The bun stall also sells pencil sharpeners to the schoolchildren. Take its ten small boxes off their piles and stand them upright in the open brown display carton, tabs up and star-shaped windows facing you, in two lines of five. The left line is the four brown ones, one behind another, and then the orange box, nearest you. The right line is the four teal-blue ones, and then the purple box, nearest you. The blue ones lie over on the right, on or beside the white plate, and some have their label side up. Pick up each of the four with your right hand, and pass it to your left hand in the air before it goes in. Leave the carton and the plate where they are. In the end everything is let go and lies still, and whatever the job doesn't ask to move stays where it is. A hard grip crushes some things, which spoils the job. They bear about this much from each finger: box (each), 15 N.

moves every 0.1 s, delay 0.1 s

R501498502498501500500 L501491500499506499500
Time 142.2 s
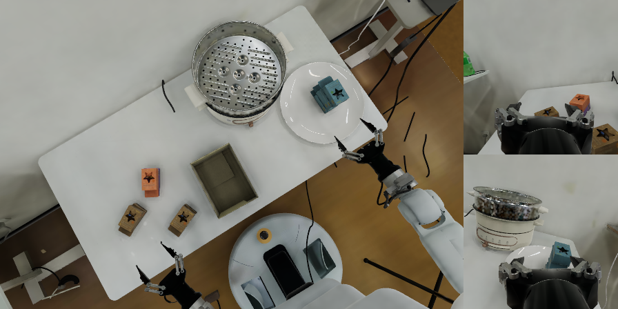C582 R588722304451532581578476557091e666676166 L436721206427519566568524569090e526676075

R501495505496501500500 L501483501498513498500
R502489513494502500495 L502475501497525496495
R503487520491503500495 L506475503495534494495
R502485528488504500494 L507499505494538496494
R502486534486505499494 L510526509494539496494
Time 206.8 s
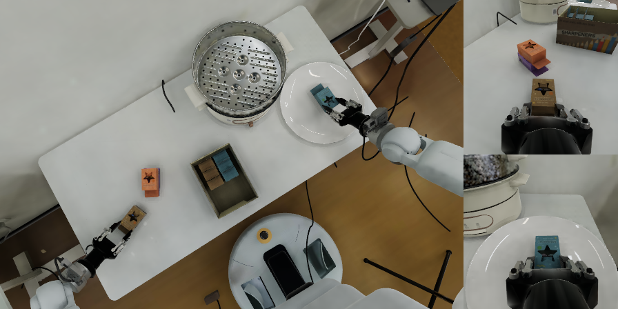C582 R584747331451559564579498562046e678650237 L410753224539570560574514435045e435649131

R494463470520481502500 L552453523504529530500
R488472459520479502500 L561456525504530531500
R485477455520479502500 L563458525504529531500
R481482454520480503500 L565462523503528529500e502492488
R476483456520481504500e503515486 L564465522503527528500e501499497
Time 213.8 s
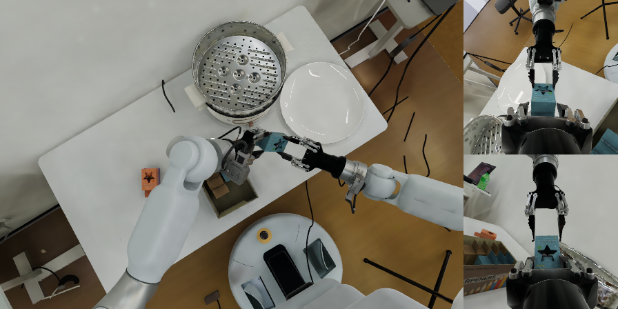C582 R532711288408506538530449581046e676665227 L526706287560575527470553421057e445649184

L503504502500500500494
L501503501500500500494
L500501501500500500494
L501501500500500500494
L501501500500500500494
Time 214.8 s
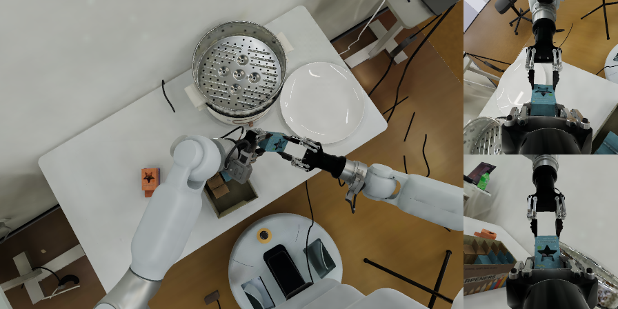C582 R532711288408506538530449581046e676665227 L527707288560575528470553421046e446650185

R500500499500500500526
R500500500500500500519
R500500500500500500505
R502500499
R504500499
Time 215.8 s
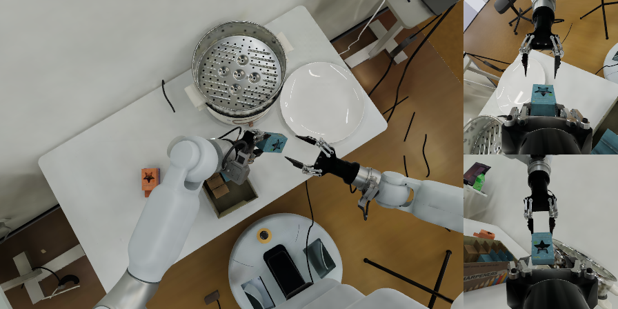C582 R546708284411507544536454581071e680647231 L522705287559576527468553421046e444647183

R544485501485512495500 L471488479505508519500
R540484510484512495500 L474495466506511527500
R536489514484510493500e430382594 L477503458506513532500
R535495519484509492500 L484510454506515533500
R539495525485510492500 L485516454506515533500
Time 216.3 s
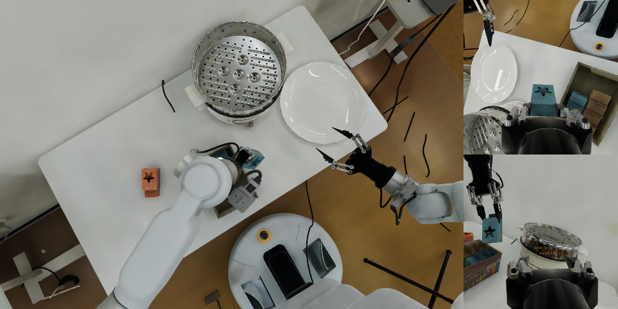C582 R568701292426527561557478579071e671605253 L508704271520594528433534435046e440636180

R539492528487511493500e469435501 L490524457505515532500e500475508
R537493526487511494500e491450480 L494529462504514530500e506474519
R528490523492510498500 L497525473502511522500
R518490518496506499500 L500520483501507514500
R509496508498503499500e504491490 L499509494501503507500e506489512
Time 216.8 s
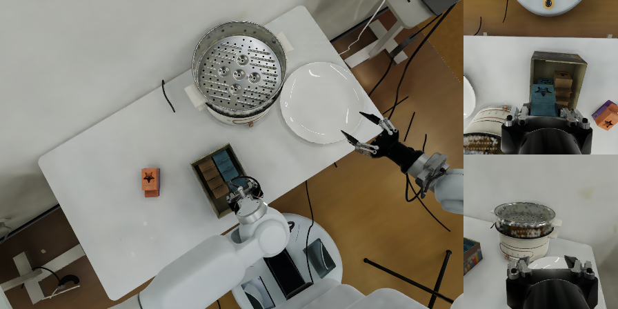C582 R584700303440546566570489571071e659580255 L504716256483592534413502451046e441628184

R503497504e508499492 L501504496e503488506
R499498502 L498498502
hold
hold
hold
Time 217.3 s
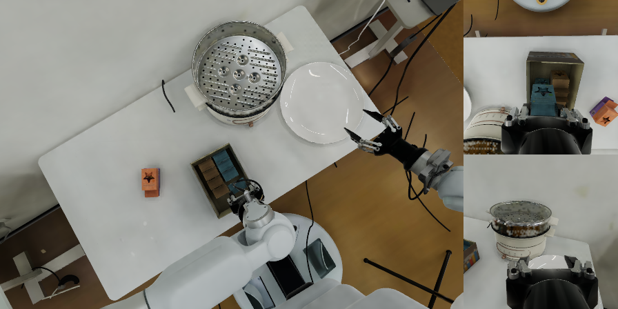C582 R585699304441546567570489570071e660579253 L504717256482592535412501452046e442626187

hold
L500508501
L500516501
L499530500e504502507
L499539501500499499500e506504509
L495542502
L495542501
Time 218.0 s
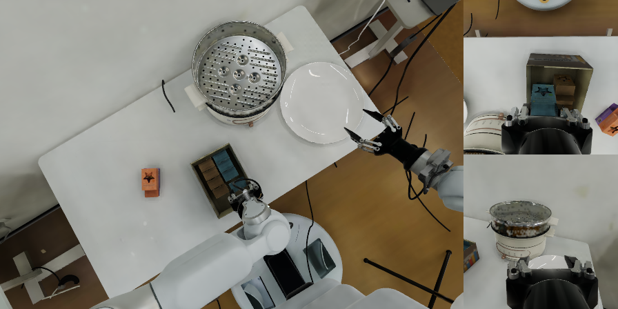C582 R585699304441546567570489570071e660579253 L504731257483592536412503452046e444629189

L497541500
L498539501
L498529502
L497519502
L498511503
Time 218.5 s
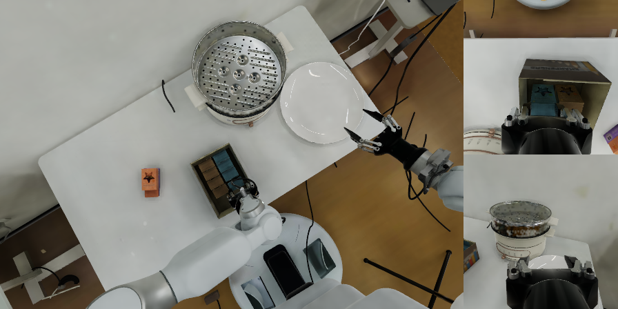C582 R585699304441546567570489570071e660579253 L503747258483592535413502451046e446637191

L499509501
L499505500
L499502500
hold
hold
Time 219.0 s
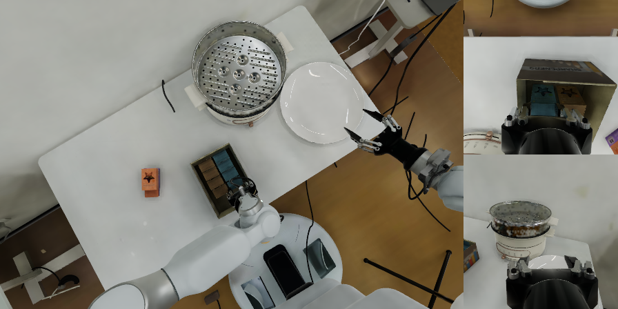C582 R585699304441546567570489570071e660579253 L502749259483592535413502451046e447638191

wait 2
L500500500500500500514
L500500500501500500508
L500495500501500500505
L500490499
L499471500500497498500
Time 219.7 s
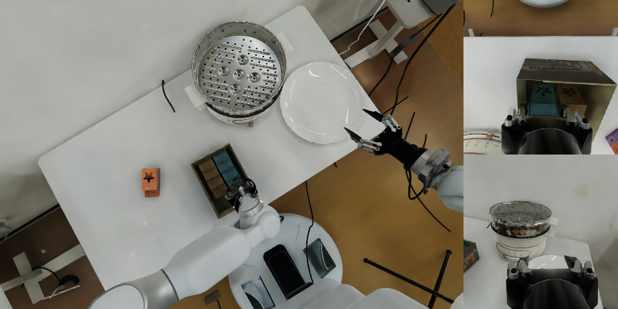C582 R585699304441546567570489570071e660579253 L502747258483592535413502452055e445636188

L499455500501495495500
L493443501505487486500
L488440497507479478500
L473444494509472472513
L466451490510469469513
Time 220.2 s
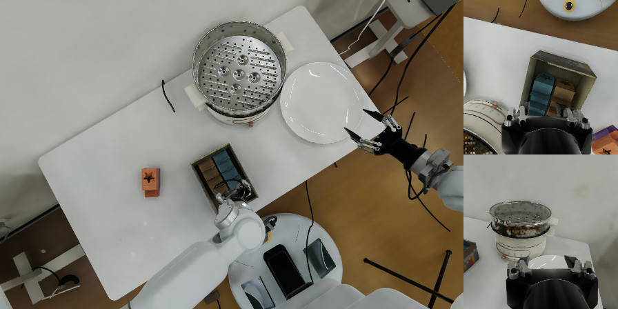C582 R585699304441546567570489570071e660579253 L497722256501592540436531430058e436630166

L451467484510467469510e485508389
L447477481510468469500e499507392
L441492479508468469500
L438500481508468469500
L434512482507468469500
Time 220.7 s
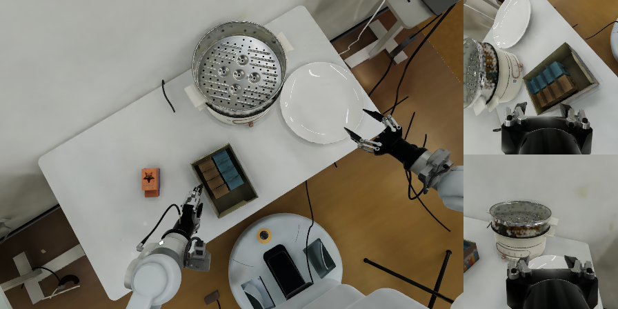C582 R585699304441546567570489570071e660579253 L471711248522575563511562422068e433630120

L433520483507468469500
L436529487507467469500
L438537488506467469500
L445545493506468469500
L449550499506469469500
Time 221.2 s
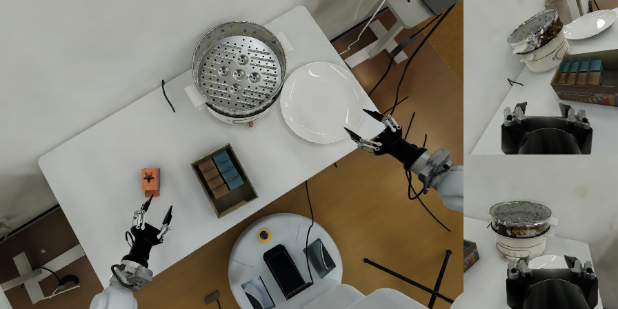C582 R585699304441546567570489570071e660579253 L440722245515549586582543461068e437632109

L463555507506471469500
L470556513506471471500e503549526
L485545513504479479500e506543518
L492531509502486486500
L494512506501493493500
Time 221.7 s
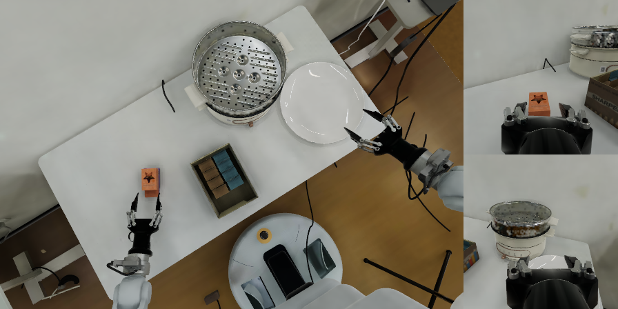C582 R585699304441546567570489570071e660579253 L428744251495537593600502504068e437648118

L499503502
hold
hold
hold
L499503502
L499505503501499500500
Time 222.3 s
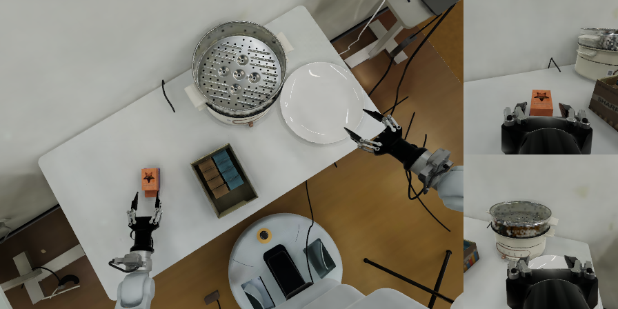C582 R585699304441546567570489570071e660579253 L427745252494536593600500506068e438651120

L500504503
L501505503500500500495
L499505504500500500495
L501504504500500500494
L501504504500500500494
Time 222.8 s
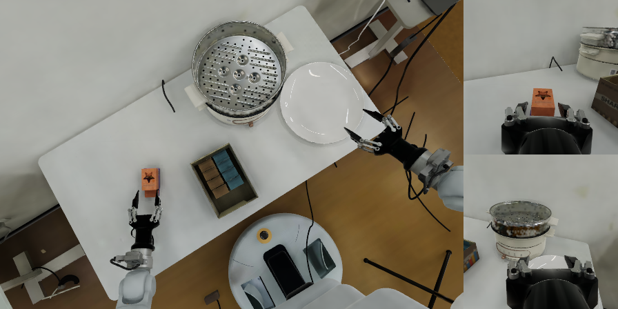C582 R585699304441546567570489570071e660579253 L427747253493536593600500507063e438653121

L500505504500500500495
L500505503
L500505503
L501506504e504510501
L502504504e504509500
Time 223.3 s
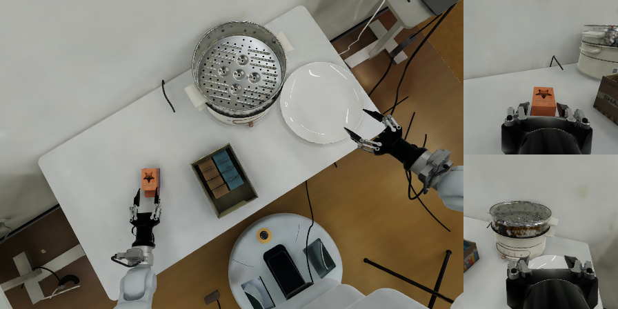C582 R585699304441546567570489570071e660579253 L427749255493536593600501507059e438655123

L501505503
L501506504
L501505504
L501505504500501500495
L500505504500501500495
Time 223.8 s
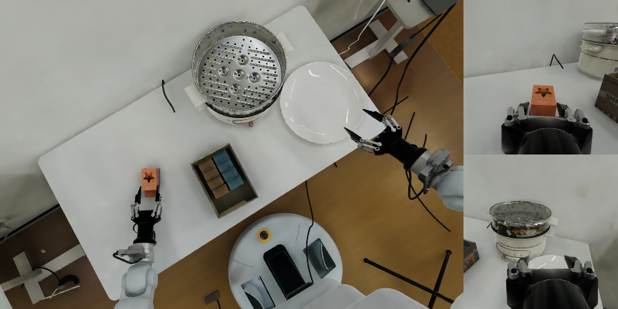C582 R585699304441546567570489570071e660579253 L427752256493536593600500507057e439658124

L501504504500500500494
L501501502500500500494
L501500501500500500494
L500500501500500500494
L500500501500500500494
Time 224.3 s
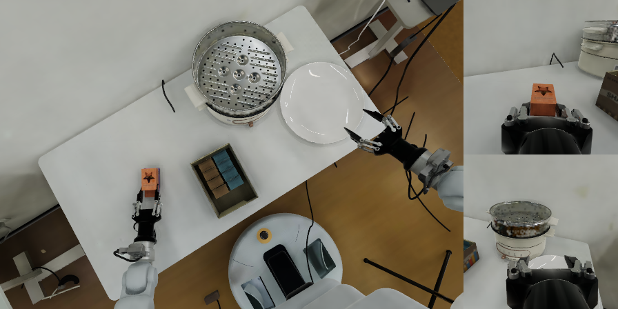C582 R585699304441546567570489570071e660579253 L427753257494536593600500507047e440659125

L500500501500500500494
L501500501500500500495
hold
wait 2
L500492500500502502507
L500485500499504504500
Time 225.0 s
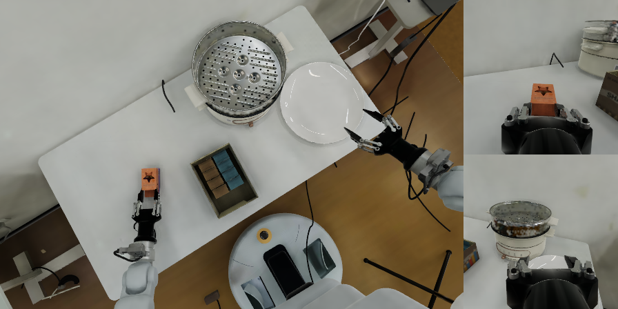C582 R585699304441546567570489570071e660579253 L427752257494536593600501506045e439656124

L501465498496513514500
L505449497494521522500
L509435498494526528500
L519435497493530531500
L530437495492532532500
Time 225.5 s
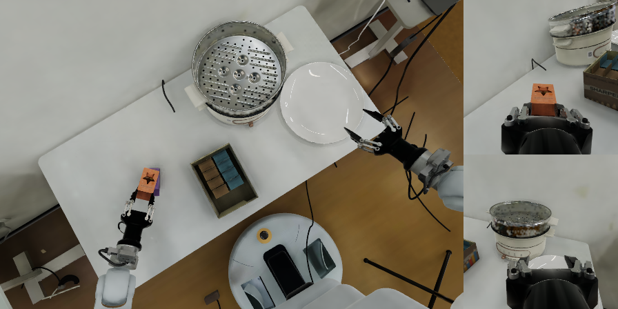C582 R585699304441546567570489570071e660579253 L432730254512550586585539465045e436641117

L535440494492531532500
L545444495493531531500e502484487
L550449494493532532500e501491495
L556457492493532532500
L560463490493532531500
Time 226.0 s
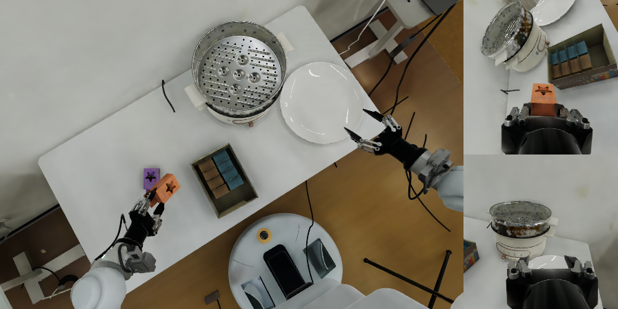C582 R585699304441546567570489570071e660579253 L452706249518574564519562423045e434632115

L566474490492533531500
L568482490492533532500
L568498489492533532500
L566512487491533532500
L555531488490532531500e502516581
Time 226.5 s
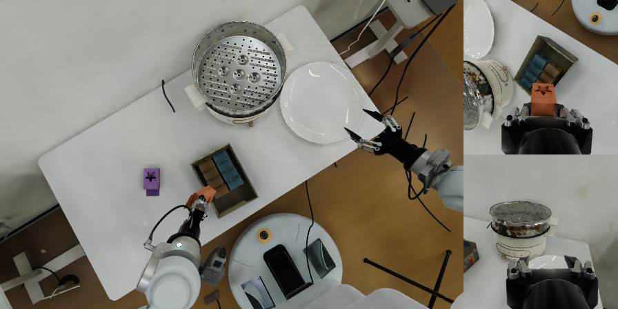C582 R585699304441546567570489570071e660579253 L482702243498590544442534427045e432634137

L544542491491531530500e511515583
L528540492492523521500
L516531493493516514500
L502515498497506508500e505494522
L501507497498502502500e501491509
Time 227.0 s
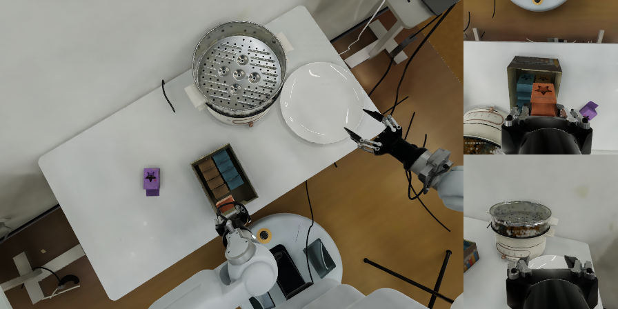C582 R585699304441546567570489570071e660579253 L496717241481591537413502451045e434638165

L497500500
L498501499
L498501499
L499501499
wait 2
L499508500
L499516501
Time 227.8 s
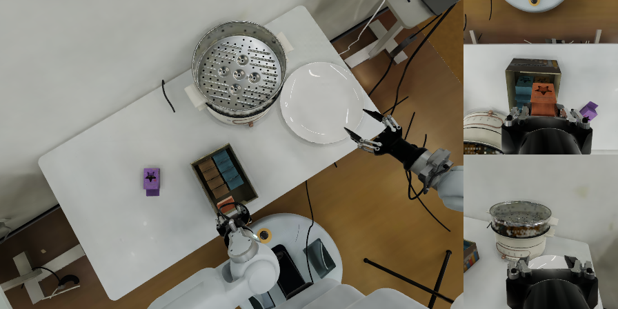C582 R585699304441546567570489570071e660579253 L495718242481591537412502452045e435637167

L498529500e502500507
L499537501e504501510
L496541502
L497542502
L498541500
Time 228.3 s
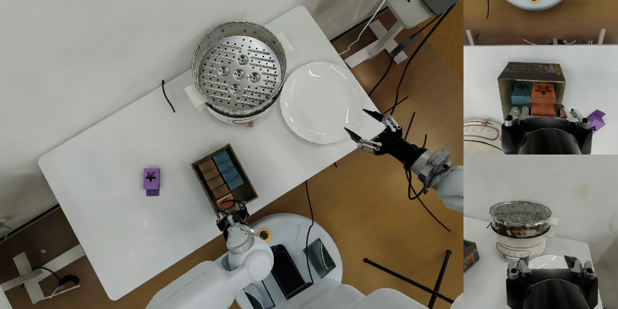C582 R585699304441546567570489570071e660579253 L494735243481591537412502452045e436639170

L498538501
L499528502e505508509
L498520502e504504508
L498511503
L498508502
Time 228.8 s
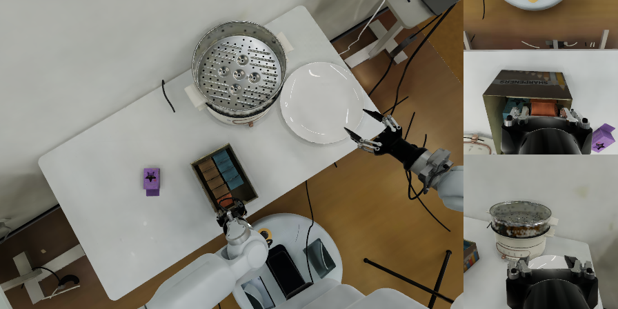C582 R585699304441546567570489570071e660579253 L493748244481591537413501452045e438644172

L501504501
L501502501
hold
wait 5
L501501500500500500514
L500501500500500500510
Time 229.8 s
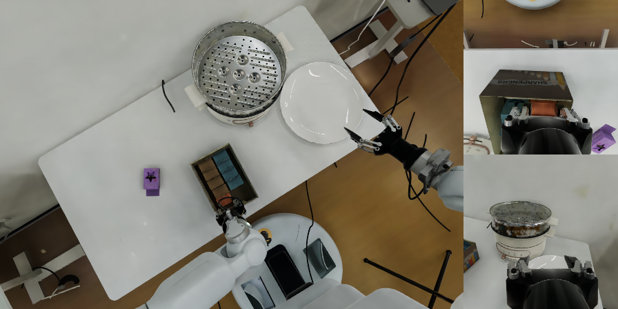C582 R585699304441546567570489570071e660579253 L493749245481591537412501452048e438644172

L500495500500500500506
L500490500
L499471501501498498500
L498455501502495496500
L494443503505486486500
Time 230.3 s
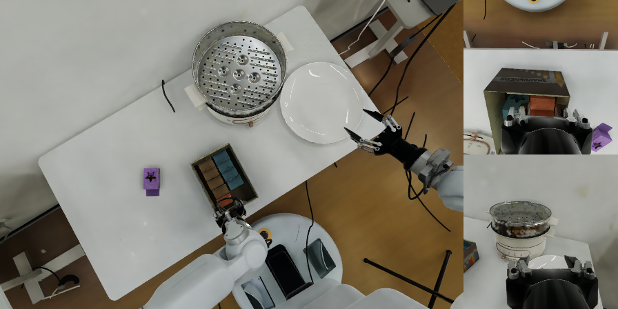C582 R585699304441546567570489570071e660579253 L492740244482592536414504448055e436641165

L491441501508479477500
L474445500510472473514
L466453497510469470514
L451469495510468469510
L444482493510468469500
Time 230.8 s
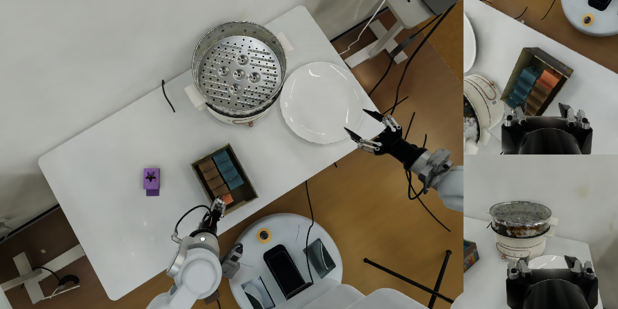C582 R585699304441546567570489570071e660579253 L481716243510587549462549421068e431632132

L437500492509467469500
L437510494508467469500
L438523494507468469500
L439528496508468469500
L444538497507468468500
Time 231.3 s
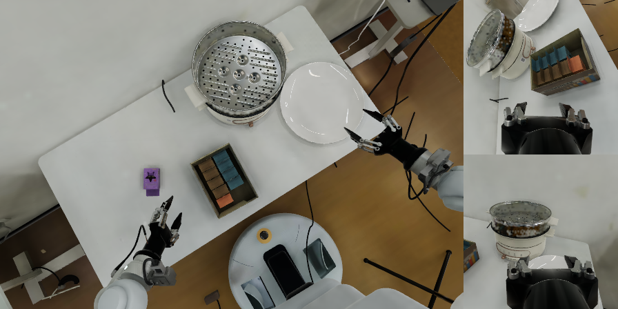C582 R585699304441546567570489570071e660579253 L453720242522565573543561433068e436630109

L447542500506468469500
L455548506506469469500
L460550510507469468500e499541522
L471553514507470469500e503550524
L476552518507470470500
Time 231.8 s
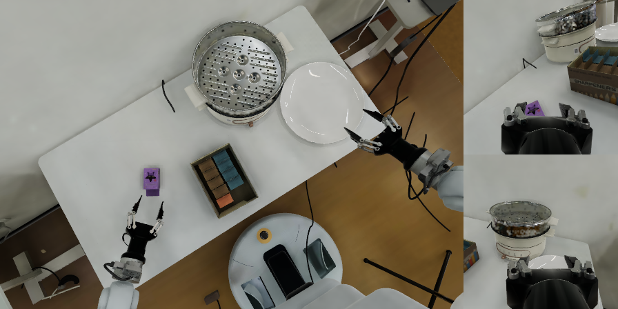C582 R585699304441546567570489570071e660579253 L431741247505543590596523484068e436642116

L488539516505479478500
L493526511503486486500
L493510506502493494500
L499502503
L498498501
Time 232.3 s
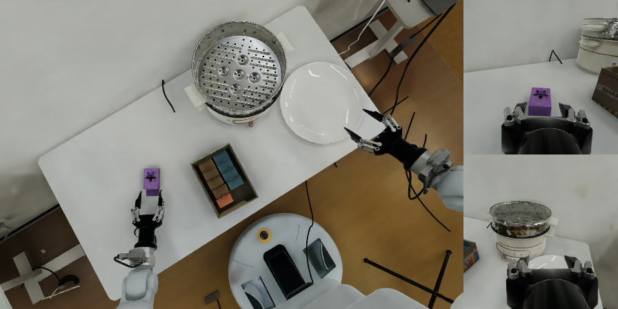C582 R585699304441546567570489570071e660579253 L427753252494538592600500507068e439656123

L500497502
L500497502
L500497502
L500498501
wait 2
L499501502501501500500
L498504503501503500500
L496506502
L495505503500500501495
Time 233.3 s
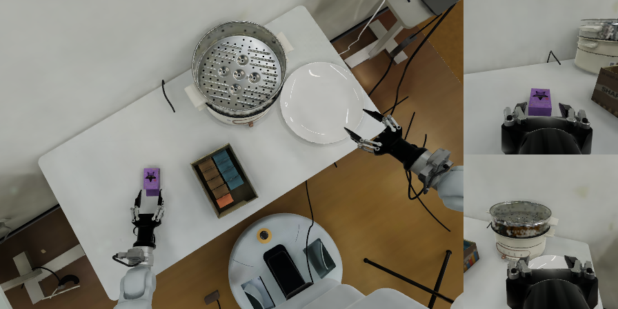C582 R585699304441546567570489570071e660579253 L427754253496537593600500504068e439657124

L498505505500501500495
L499505504500501500494
L497505503500500500494e504509501
L498506504500499500495e505510501
L500506503
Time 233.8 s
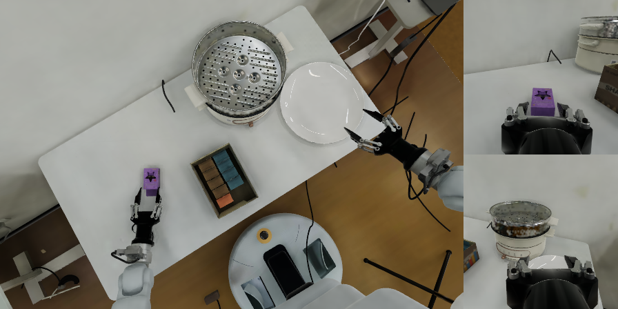C582 R585699304441546567570489570071e660579253 L426756256497536593600500503059e440660126

L500507503
L499507503
L499507503
L499507503500500500495
L499507504500500500495
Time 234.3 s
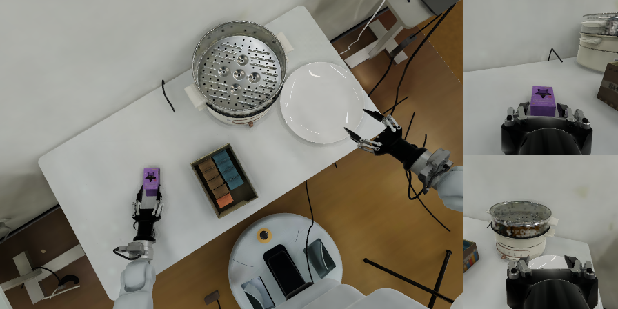C582 R585699304441546567570489570071e660579253 L426758257497536593600501503057e441662128

L500506503500500500494
L500503501500500500494e504506498
L500502500500500500494e503504497
L499502499500499499494
L500502499499500500494
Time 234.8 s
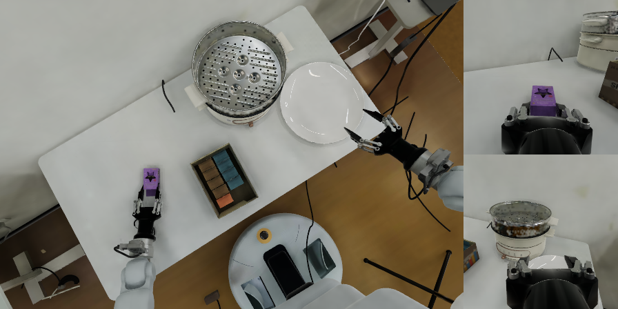C582 R585699304441546567570489570071e660579253 L426759258497536593600501503048e442664128

L501502499499500500494
L501502499499500500495
L500502499
L500502499
L500502499
L500502499500500500507
L500494499500501502500
L500486500499503503500
